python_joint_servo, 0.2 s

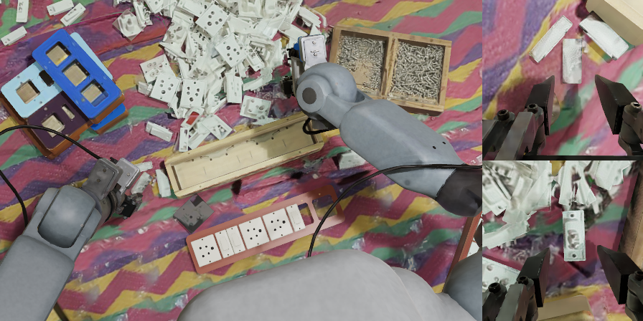R joints -46 63 -14 77 79 -36 46, 480 -206 58, 34 -4 -94, -13 -99 -1, 45. L joints 54 -46 19 -90 -21 43 16, 359 175 58, 22 -27 -94, -76 -65 1, 37. Camera 100 25 1450, 18 -5 -98, -27 -96 0
right.servo_j([-0.806, 1.095, -0.239, 1.338, 1.373, -0.623, 0.807])
right.gripper.move(0.045)
left.servo_j([0.945, -0.811, 0.323, -1.563, -0.370, 0.755, 0.279])
left.gripper.move(0.037)

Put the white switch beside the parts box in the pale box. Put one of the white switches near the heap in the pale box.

right.servo_j([-0.806, 1.094, -0.240, 1.337, 1.374, -0.623, 0.809])
left.servo_j([0.942, -0.810, 0.328, -1.560, -0.373, 0.757, 0.277])
